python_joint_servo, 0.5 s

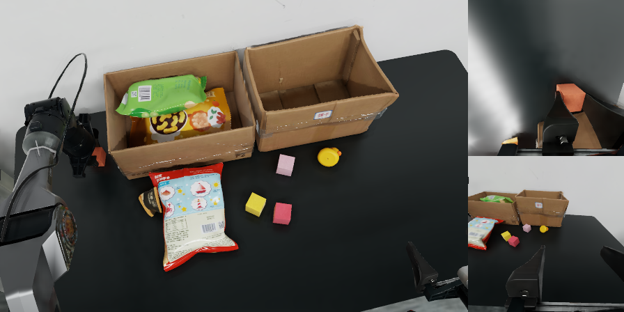R joints 1 0 1 2 25 -6, 172 -290 195, 93 4 -38, 6 -100 5, 100. L joints 7 148 -122 -2 61 -77, 531 336 28, 14 -2 -99, 98 -13 14, 35. Camera 90 75 800, 44 -8 -89, -17 -99 0
right.servo_j([0.016, -0.002, 0.021, 0.040, 0.436, -0.110])
right.gripper.move(0.100)
left.servo_j([0.121, 2.583, -2.122, -0.030, 1.070, -1.346])
left.gripper.move(0.035)

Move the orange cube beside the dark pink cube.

left.servo_j([0.115, 2.586, -2.127, -0.029, 1.061, -1.348])
left.gripper.move(0.026)
